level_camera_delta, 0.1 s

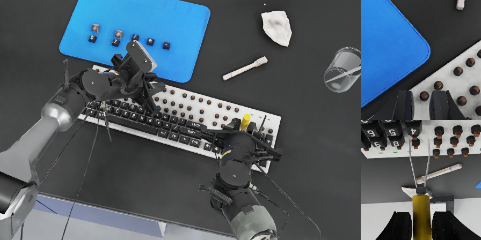R 132 872 327, 23 61 76, -96 0 30, 13. L -57 916 450, 59 70 40, 57 -1 -82, 10. Camera 990, 0 93 36, 100 0 0

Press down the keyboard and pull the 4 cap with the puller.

R500500500500500500487 L524489475502511492499
